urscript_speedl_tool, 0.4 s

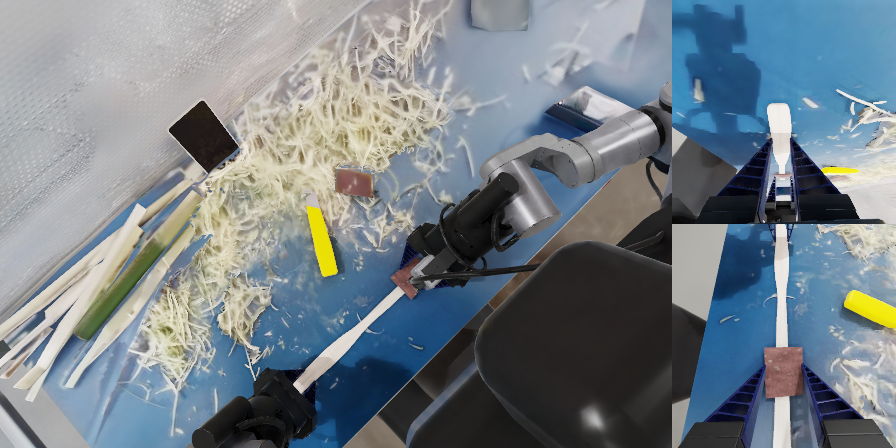R 133 965 70, -46 78 -42, -69 -1 73, 51. L -64 966 -114, 28 92 26, -69 0 73, 26. Camera 979, -1 98 17, 100 1 0

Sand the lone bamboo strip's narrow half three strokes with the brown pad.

speedl(in_tool([-0.039, 0.000, -0.030, 0.00, 0.00, 0.00]), a=5) # right
rq_move(228) # right
speedl(in_tool([0.000, 0.000, 0.000, 0.00, 0.00, 0.00]), a=5) # left
rq_move(255) # left
